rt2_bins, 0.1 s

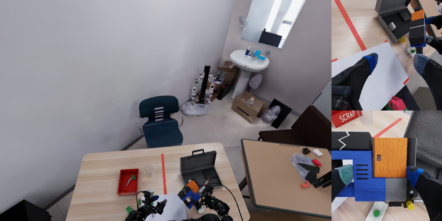R 254 -177 145, 67 59 -46, 67 -75 2, 83. L 220 35 173, 55 -71 -45, -51 -71 49, 61. Camera -103 26 1256, 70 -5 -71, -8 -100 -1

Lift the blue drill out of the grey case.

0 130 143 125 134 113 140 78 128 128 128 128 128 128 87
